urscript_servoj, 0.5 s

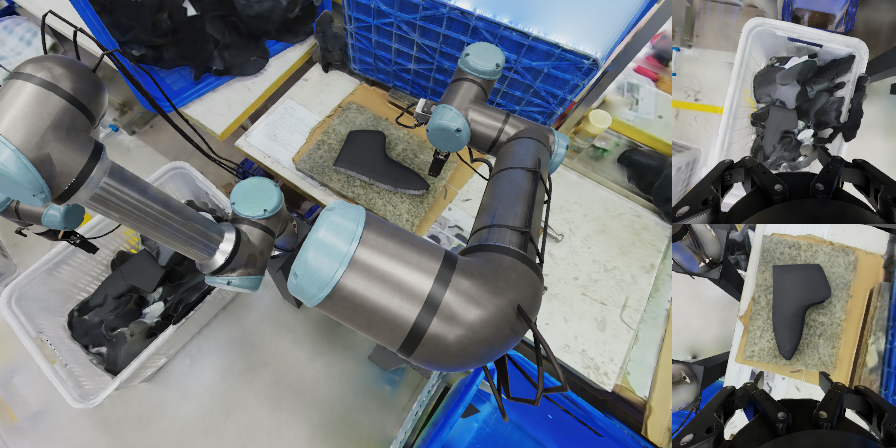R joints 96 -104 124 -110 -90 86, 349 -58 178, 0 0 -100, 98 18 0, 87. L joints 201 -56 113 -147 -90 -74, -324 694 -72, 0 0 -100, 9 -100 0, 88. Camera -226 -145 954, 34 23 -91, 57 -82 0
servoj([1.6792, -1.8122, 2.1681, -1.9284, -1.5741, 1.4972]) # right
rq_move(0) # right
servoj([3.5159, -0.9824, 1.9723, -2.5596, -1.5724, -1.2847]) # left
rq_move(0) # left

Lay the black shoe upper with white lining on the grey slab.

halt
